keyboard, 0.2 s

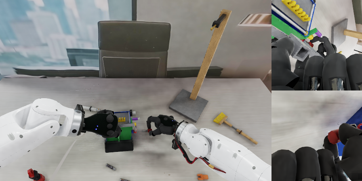R 61 660 383, -85 49 -17, 8 -20 -98, 13, tips -11 -137 188, -5 -154 187, -19 -117 104, -8 -115 99, 5 -116 88. L -90 557 335, 8 90 43, 99 -11 6, 17, tips -13 143 197, -11 163 190, -13 122 113, 1 121 103, 13 122 90. Camera 695, 0 73 69, 100 0 0

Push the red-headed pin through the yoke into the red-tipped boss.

R> x13 L> d3 f2 w1 j1 x17
